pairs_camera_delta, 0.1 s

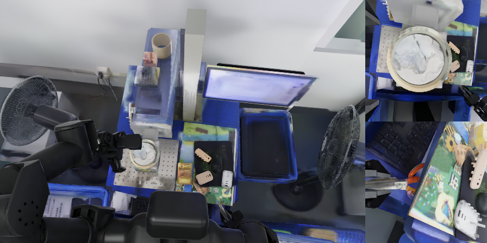R 214 474 1347, -38 -31 87, 90 -35 26, 21. L -215 128 1000, 27 35 90, 1 93 -37, 107. Camera 1362, 1 -36 -93

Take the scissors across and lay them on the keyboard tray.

R: position x=+1 y=+1 z=+4 rotation rx=-0.4 ry=-0.1 rz=-0.1 grip=-21 | L: position x=+5 y=-1 z=+4 rotation rx=+0.1 ry=-0.4 rz=+0.2 grip=-1
